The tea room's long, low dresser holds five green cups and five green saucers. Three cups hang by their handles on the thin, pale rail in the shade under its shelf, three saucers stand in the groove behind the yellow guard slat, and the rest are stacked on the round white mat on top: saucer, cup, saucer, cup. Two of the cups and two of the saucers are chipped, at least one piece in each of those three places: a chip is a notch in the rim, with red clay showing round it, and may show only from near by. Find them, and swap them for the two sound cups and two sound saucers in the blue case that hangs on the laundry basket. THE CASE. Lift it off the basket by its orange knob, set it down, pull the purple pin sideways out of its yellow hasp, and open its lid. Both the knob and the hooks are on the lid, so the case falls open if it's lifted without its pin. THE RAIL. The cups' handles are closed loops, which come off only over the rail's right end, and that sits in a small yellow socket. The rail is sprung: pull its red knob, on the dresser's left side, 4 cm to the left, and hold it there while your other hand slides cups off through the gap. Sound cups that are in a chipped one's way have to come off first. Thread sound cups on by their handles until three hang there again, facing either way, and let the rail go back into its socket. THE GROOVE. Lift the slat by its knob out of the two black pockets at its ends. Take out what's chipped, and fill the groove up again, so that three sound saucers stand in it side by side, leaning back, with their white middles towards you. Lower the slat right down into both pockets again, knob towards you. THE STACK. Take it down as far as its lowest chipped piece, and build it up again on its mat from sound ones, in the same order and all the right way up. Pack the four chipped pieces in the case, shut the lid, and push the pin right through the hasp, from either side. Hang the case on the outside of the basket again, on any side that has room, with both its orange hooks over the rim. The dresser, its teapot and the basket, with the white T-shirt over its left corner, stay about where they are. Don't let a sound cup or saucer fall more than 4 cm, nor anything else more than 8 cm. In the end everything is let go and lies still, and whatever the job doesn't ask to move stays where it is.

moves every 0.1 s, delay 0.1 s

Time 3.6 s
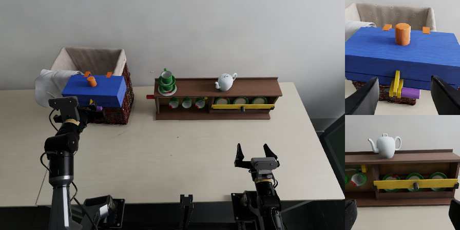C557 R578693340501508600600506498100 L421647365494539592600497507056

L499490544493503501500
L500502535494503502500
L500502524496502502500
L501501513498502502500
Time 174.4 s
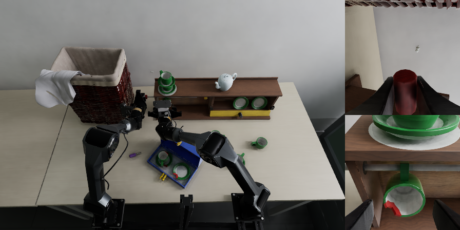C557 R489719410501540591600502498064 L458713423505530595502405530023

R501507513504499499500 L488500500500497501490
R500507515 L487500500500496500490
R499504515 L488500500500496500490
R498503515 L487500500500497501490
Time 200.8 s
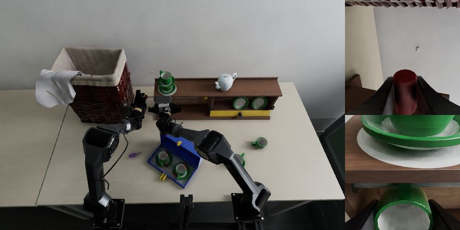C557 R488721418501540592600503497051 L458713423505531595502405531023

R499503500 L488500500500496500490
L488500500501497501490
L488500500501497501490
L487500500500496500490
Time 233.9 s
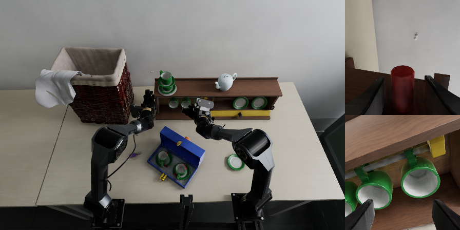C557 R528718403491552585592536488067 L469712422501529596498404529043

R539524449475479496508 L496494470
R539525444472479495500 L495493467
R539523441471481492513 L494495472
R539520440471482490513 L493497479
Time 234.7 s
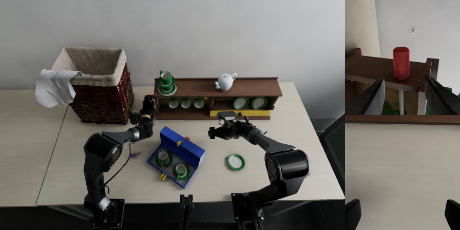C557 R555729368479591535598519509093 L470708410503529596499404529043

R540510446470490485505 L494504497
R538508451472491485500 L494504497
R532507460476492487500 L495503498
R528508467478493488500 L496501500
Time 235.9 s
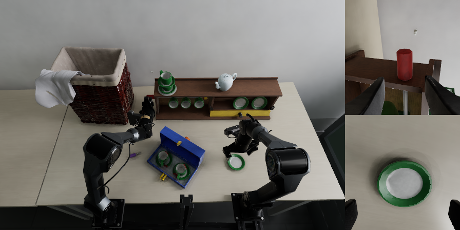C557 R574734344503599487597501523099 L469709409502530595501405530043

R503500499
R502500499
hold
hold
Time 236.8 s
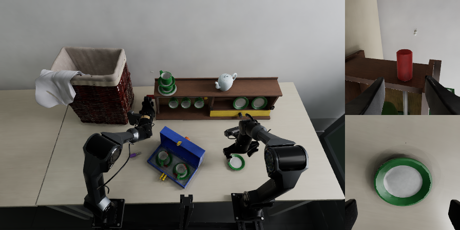C557 R575737342504598483597501523099 L469709409502530595501405530043

R501525496
R501524496
R500521497
R500518497
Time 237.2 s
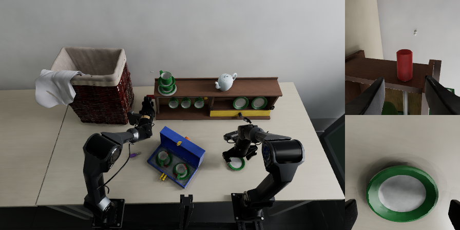C557 R576745342504599483597500523099 L469709409502530595501405530043

R500511497
R500506497
R500503498
R500503498
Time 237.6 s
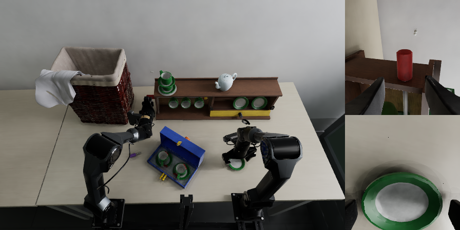C557 R576748342504599484597500523099 L469709409502530595501405530043

R500503498500500500492
R500502498500500500492
R500501499500500500485
R500500499500500500485
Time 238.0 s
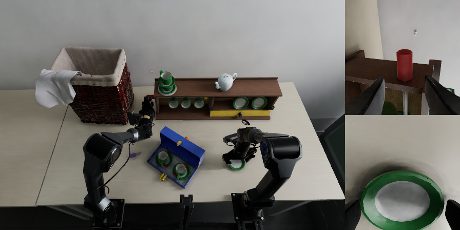C557 R576748341504599483597500523089 L469709409502530595501405530043

R500500500500500500485
R500500500500500500485
R500500500500500500492
R500500500500500500492
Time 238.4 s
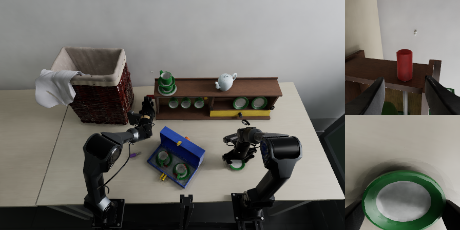C557 R576748341504599483597500523083 L469709409502530595501405530043

R500500500500500500492
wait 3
R499489500
R499478500
R497472509507502501490
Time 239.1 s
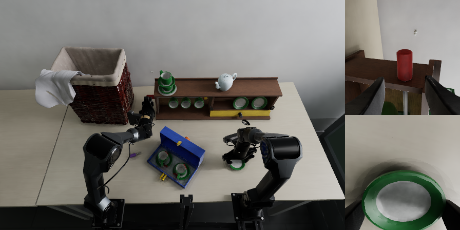C557 R576747341504599484597500523083 L469709409502530595501405530043

R496471519513505502490
R493474535522509504490
R491477547528512506490
R488480557532513507490
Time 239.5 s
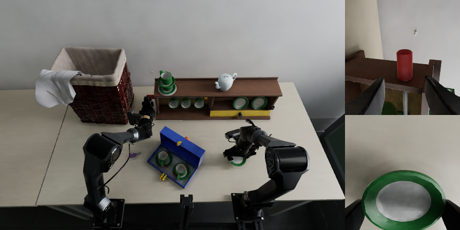C557 R575740345502600496598499518083 L469709409502530595501405530043

R488483561534514508490
R488483561533514509490
R488482561533514509490
R489479562533513510490
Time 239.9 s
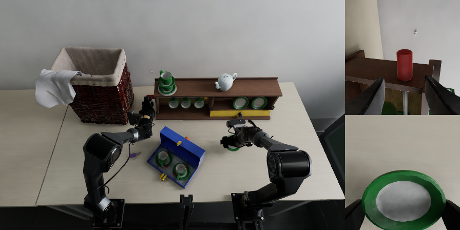C557 R572736364496595532600503503083 L469709409502530595501405530043

R489478562533513511490
R490476561532512511490
R491473561532512511490
R492472559532511512490
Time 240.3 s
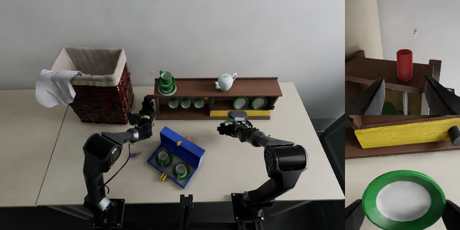C557 R569732383493578562598515491083 L469709409502530595501405530043

R492470559533510512490
R494470553530509511490
R495472546527508510490
R497476535521506508490
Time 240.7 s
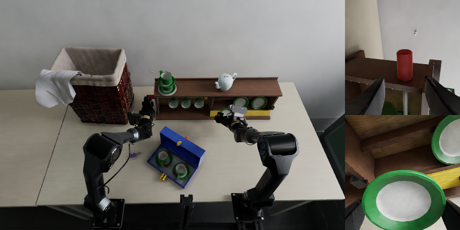C557 R567727400494555583595530488083 L469709409502530595501405530043

R497481526516504506490
R498484517510503504490
R498487511507502502490
R498488508505501501490
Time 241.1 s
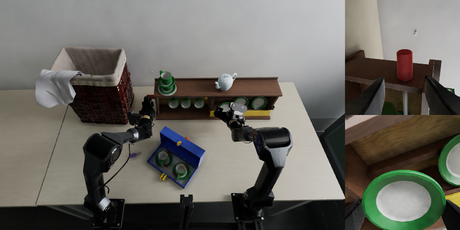C557 R566724406494543590592537488083 L469709409502530595501405530043

R499489507504501501490
R499490507504501501490
R499490507504501501490
R499491505503500500490
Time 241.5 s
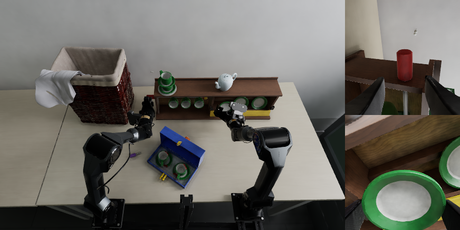C557 R566723407495541591592538488083 L469709409502530595501405530043

R499494503
R499497501
R499498501
hold
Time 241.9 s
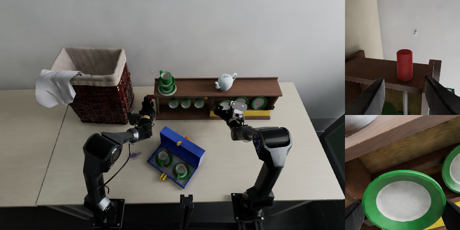C557 R566722408495540591592538488083 L469709409502530595501405530043

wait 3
R501501510
R503502520501501500490
R503505526
R503510526
R504513522
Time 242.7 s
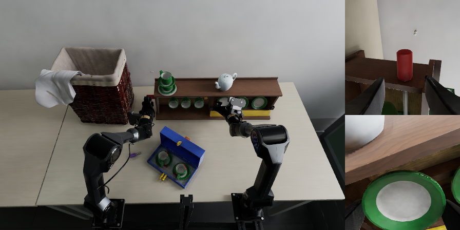C557 R565721415495537593591539490083 L469709409502530595501405530043

R504514519
R503516511
R503518505
R503519501
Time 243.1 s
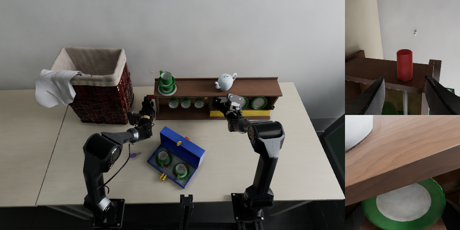C557 R565724421495538592591539488083 L469709409502530595501405530043

R502517500
R502514500
R502513500
R502510500
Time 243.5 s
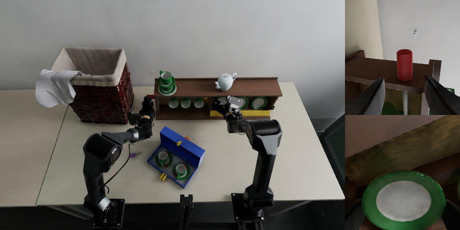C557 R565729421496539592592538488083 L469709409502530595501405530043

R502507500
R502505499
R502503499
R502503499
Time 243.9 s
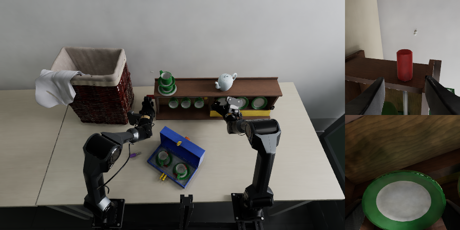C557 R565730421496539592592538488083 L469709409502530595501405530043

R502504499
R501503499
R500503499
R500502499
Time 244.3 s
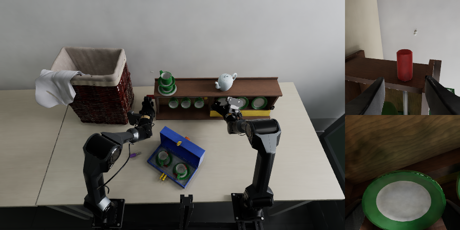C557 R566730421495539592592538488083 L469709409502530595501405530043

hold
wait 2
R500501499500500500514
hold
R500501499499500500496
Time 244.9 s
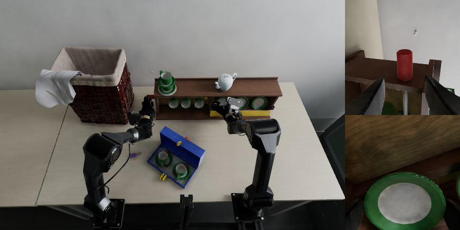C557 R566731421496539592592538488091 L469709409502530595501405530043

R499501500499499500490
hold
hold
hold
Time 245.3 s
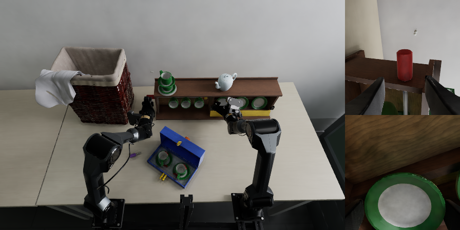C557 R566731421495539592592538489085 L469709409502530595501405530043

hold
R499493490
R498485480
R502479472499500499500
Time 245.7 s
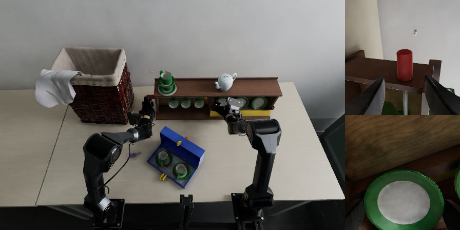C557 R566730420495540592592538488085 L469709409502530595501405530043

R507477469499500498500
R520484466494497490492
R531491464490495483492
R542503465486493479485
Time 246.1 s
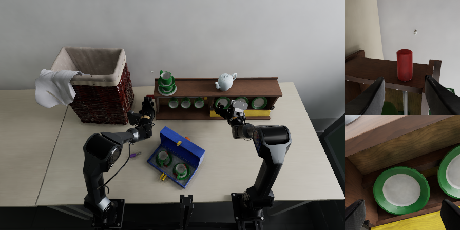C557 R570724409495543590594533489080 L469709409502530595501405530043

R544513467485493479485
R541521474485493482485
R536524479486493484485
R526520487490494488485
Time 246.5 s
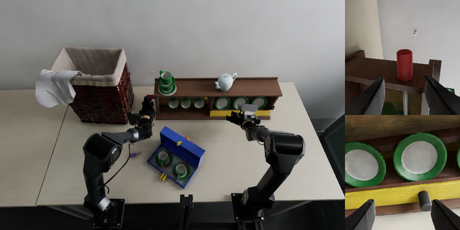C557 R584728400500558582599512492057 L469709409502530595501405530043

R518516492493495491488
R509510497496497494494
R504504500498498497500
R502500502
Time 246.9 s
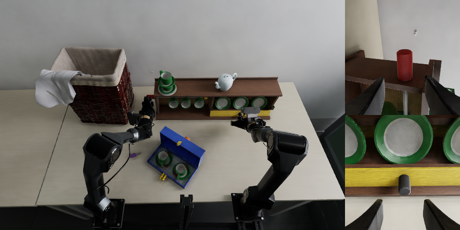C557 R590733396502564577600502496043 L469709409502530595501405530043

R502499502
R502499502
R502499502
R502500502
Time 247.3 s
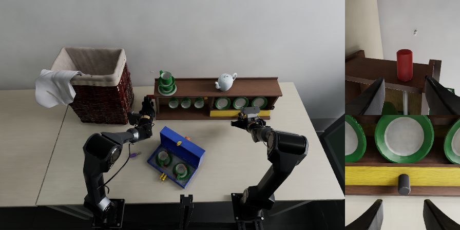C557 R590733397501564577600501497043 L469709409502530595501405530043

hold
hold
hold
hold
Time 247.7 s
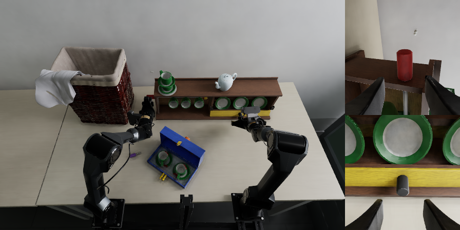C557 R591733397502564577600501497043 L469709409502530595501405530043

R499505507
R499511514499499500500
R499514518
R498514519
R499512517
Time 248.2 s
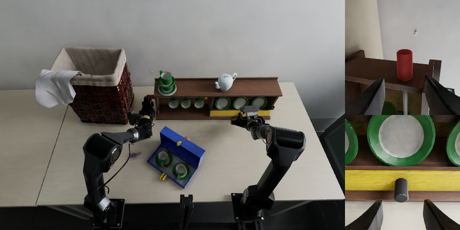C557 R591737401501565576600501497043 L469709409502530595501405530043

R498510517
R498508515
R497506514
R497502509
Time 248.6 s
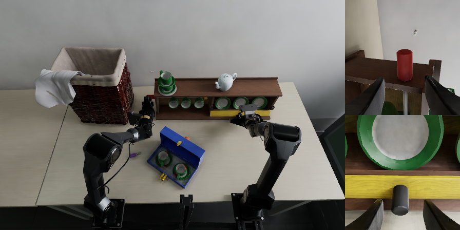C557 R591742405501566575600501497043 L469709409502530595501405530043

R497499506
R497497504502500501492
R498497503502500501492
R498497503502500500485
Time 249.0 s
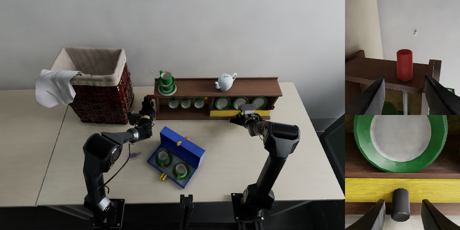C557 R591743407501566575600501497037 L469709409502530595501405530043

R498497503502500500485
R498497502502499500485
R498498501501499500486
R499499501500500500489
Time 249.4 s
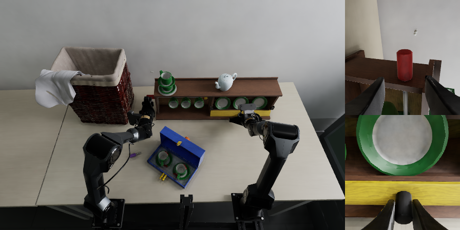C557 R591742407501565576600501497018 L469709409502530595501405530043

R500499500500500500493
R499499500500500500493
R499500500500500500493
hold
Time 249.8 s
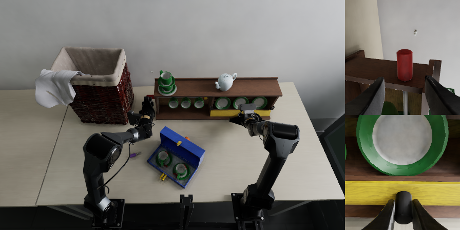C557 R591742407501565576600501497018 L469709409502530595501405530043

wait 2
R500496491
R501493481
R501485477504500500490
R502478478508501500490
R503470486514501499490
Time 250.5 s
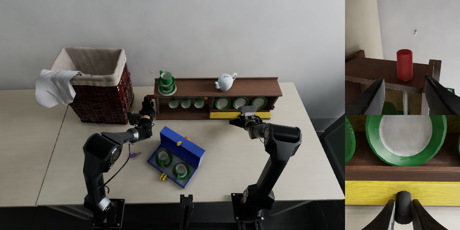C557 R590740402500564577600502498018 L469709409502530595501405530043

R504465492518501498490
R505463495521501498490
R506462496522501498490
R505466502519501499490
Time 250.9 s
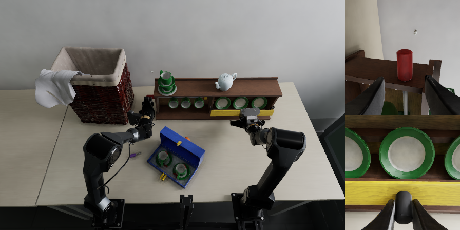C557 R589730400500549587600502499018 L469709409502530595501405530043

R504471509515501499490
R504481513509502499490
R505488516505502499490
R504493512503501499490
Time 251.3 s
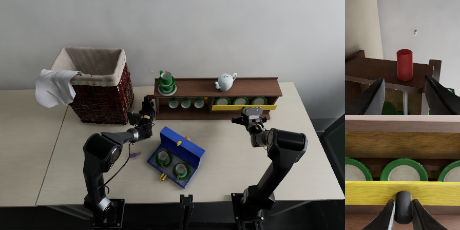C557 R590722403501535594600501498018 L469709409502530595501405530043

R503498506
R502501502
R502501501
R502500501
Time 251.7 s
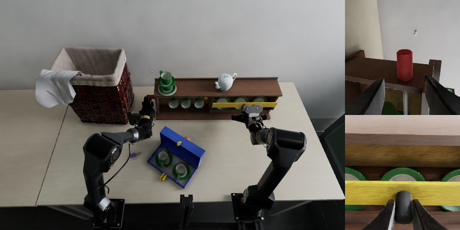C557 R591721405502533594600501498018 L469709409502530595501405530043

R502501500
R502501500
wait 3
R501500505
R502501511
R502504511
R502508508499501499490
R501511504499501497490
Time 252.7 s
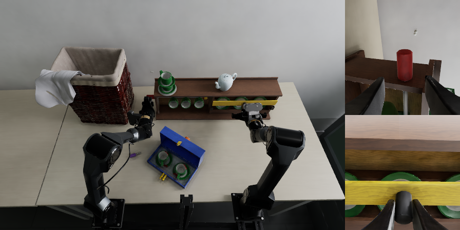C557 R591721409502533594600500498018 L469709409502530595501405530043

R501512502499501496490
R500511501500500496490
R498511501499500497490
R496508502
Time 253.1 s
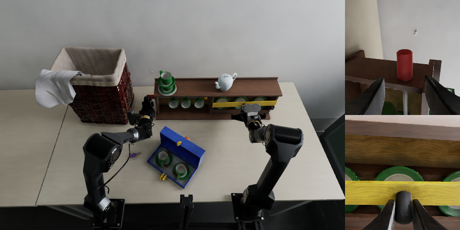C557 R592724409504533594600496498018 L469709409502530595501405530043

R494505502
R493505501
R493505502500500501490
R494507502501500503490
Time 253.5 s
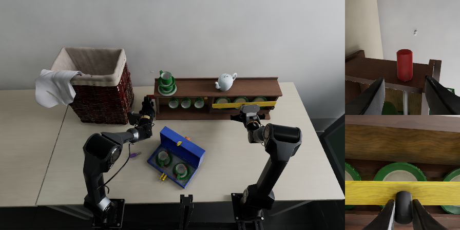C557 R591726409504534594600495497018 L469709409502530595501405530043

R496509501501500504490
R498510501500500505490
R499511500500500505490
R503509499500500503490
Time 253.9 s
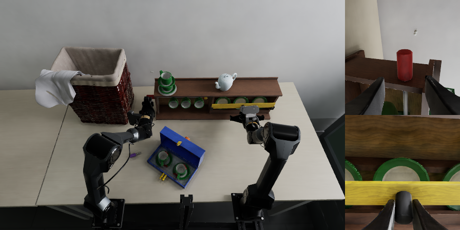C557 R591728409504533594600498496018 L469709409502530595501405530043

R506507499
R505504499
R503504499
R503504499
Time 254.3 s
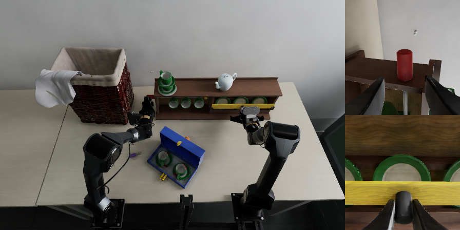C557 R591729409503533594600501497018 L469709409502530595501405530043

R503504499
R503504499
R503504499
R503503499
R503503499
R503503499
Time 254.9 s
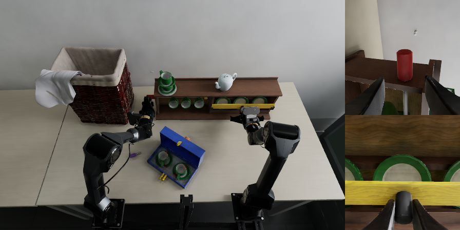C557 R591729409502533595600501497018 L469709409502530595501405530043

R503503499
R503503499
R503503500
R502503500
R502503499
R502503499
R502503500
R502503499
R502503499
R502503500
R502503500499500500527
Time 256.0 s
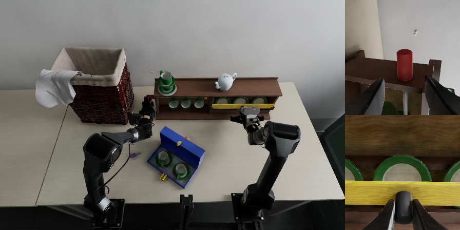C557 R591729409502532595600501498018 L469709409502530595501405530043

R502503499499500500527
R501502499499500501518
R496497500
R495496500
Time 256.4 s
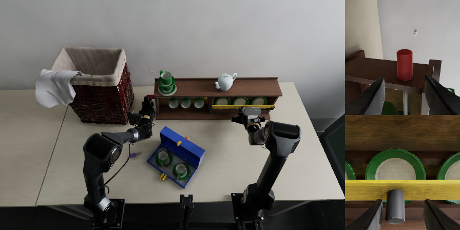C557 R593731409504534594600501496043 L469709409502530595501405530043

R495496501
R496496500
R497492488
R497489476
R494490466499499503500
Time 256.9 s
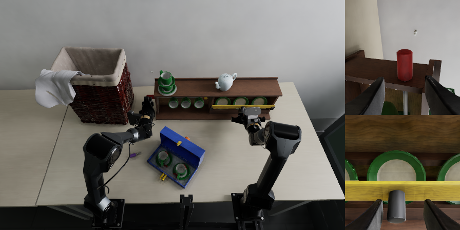C557 R592729407503534594600501497043 L469709409502530595501405530043

R492491462498498505500
R481495463494496515500
R469500465490493523500
R457505467486491529508
